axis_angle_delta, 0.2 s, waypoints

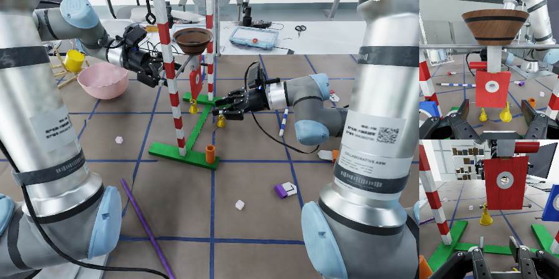R 446 -13 110, 16 92 -36, 99 -17 1, 47. L 487 106 199, -26 -93 -26, -96 27 0, 88. Camera -133 -7 579, 68 2 -73, 2 -100 -2

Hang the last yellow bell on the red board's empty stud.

right position: 3.2 -5.5 -2.9; rotation: -0.42 0.08 0.90 12.2; gripper: 4.7
left position: 0.0 0.0 0.0; gripper: 8.7
